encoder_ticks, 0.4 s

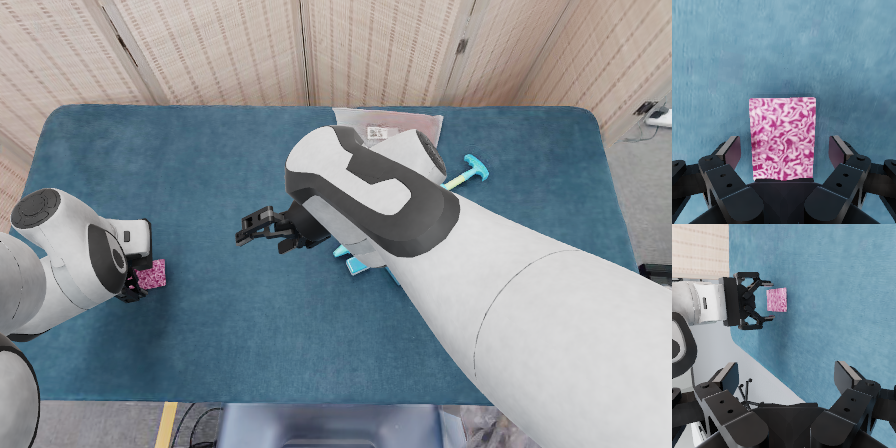R joints -8 8 33 -130 63 129 -77, 447 107 217, -14 75 -65, 12 -64 -76, 85. L joints -3 18 19 -142 -17 159 63, 446 397 26, 0 -1 -100, -98 -22 0, 79. Camera 207 -26 864, 39 1 -92, 2 -100 -1
1958,2136,2426,572,2769,3521,1174,85,2015,2255,2262,428,1858,3855,2760,79

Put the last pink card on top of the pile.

1958,2136,2426,572,2769,3521,1174,85,1969,2149,2328,427,1967,3760,2680,85
